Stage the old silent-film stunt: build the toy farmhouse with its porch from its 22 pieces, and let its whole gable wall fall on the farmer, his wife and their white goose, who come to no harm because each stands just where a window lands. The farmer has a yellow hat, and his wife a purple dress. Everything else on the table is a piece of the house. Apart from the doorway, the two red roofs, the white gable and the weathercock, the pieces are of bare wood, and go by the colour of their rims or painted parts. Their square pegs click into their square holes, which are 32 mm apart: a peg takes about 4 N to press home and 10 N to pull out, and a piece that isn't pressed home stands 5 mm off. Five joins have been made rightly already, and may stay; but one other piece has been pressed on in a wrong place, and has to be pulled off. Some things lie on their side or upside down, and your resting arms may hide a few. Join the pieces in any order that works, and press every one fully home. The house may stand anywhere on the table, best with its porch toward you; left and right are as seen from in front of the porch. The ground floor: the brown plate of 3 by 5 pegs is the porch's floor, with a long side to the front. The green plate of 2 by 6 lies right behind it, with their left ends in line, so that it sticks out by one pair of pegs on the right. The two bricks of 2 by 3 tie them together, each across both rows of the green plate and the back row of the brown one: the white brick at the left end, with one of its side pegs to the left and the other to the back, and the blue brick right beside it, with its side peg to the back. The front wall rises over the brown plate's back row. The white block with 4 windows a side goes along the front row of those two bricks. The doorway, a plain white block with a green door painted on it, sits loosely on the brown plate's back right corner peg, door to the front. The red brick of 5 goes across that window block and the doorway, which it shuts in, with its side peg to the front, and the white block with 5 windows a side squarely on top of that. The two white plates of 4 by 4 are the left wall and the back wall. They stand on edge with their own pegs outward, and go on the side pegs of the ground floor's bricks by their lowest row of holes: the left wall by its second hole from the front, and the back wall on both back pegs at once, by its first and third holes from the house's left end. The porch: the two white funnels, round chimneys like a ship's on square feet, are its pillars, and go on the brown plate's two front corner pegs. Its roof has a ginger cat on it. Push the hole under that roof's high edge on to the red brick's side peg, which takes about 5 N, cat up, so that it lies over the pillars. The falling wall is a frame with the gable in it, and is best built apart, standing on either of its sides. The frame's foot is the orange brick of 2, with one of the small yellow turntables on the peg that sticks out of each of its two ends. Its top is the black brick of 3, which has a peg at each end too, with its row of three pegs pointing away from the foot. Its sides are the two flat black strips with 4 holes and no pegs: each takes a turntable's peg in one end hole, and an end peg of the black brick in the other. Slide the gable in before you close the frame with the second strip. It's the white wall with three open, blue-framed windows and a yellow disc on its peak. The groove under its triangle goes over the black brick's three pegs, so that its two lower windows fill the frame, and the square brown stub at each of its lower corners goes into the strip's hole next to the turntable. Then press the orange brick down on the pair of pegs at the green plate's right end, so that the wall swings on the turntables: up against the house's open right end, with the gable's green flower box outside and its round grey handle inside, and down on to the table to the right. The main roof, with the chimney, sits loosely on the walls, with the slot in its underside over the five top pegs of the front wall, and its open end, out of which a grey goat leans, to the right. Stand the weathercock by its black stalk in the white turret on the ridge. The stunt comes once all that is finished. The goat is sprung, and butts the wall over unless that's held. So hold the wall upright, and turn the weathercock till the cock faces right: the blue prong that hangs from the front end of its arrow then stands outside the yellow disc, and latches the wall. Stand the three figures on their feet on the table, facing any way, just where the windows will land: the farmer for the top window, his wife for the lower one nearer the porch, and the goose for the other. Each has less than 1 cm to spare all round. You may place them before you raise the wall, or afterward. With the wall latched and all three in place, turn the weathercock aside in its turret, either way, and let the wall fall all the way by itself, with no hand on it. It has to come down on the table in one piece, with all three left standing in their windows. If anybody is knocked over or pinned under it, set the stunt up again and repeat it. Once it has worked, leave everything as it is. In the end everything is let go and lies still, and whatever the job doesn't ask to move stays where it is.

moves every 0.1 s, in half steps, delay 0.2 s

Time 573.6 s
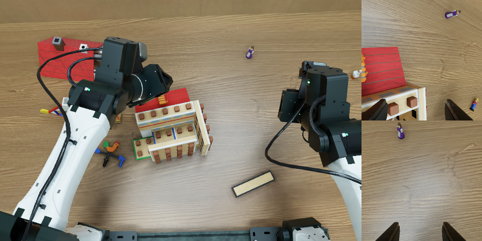C570 R569661322508576564599500488034 L492663332551574544579440510043

R580538417487534505500 L608516450507558540500
R572542411486536507500 L605516442508560538505
R566544409486536507500 L599516435510560539505
R566546410487540510500 L593518428510562539500
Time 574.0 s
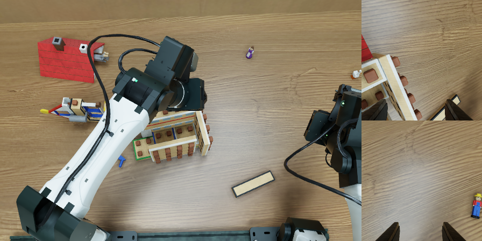C570 R585665308521579558594500466034 L511664321547584526588457481044

R567546413486544512500 L589520422512564538500
R573554420482550516500 L581522415512564538500
R577564424478554521500 L575522410512566538500
R581558425484558524500 L567522407515568537505
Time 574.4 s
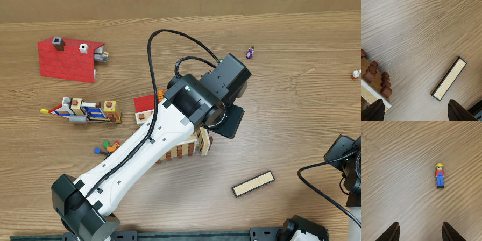C570 R599669291534582546581500441034 L527665306536592512582474450047

R581552425488562523500 L562524404516568535505
R565544432493554521500 L555536415515562532500
R553536440497546518500 L554548427514556530500
R535530458498532516500 L547584455507542529500
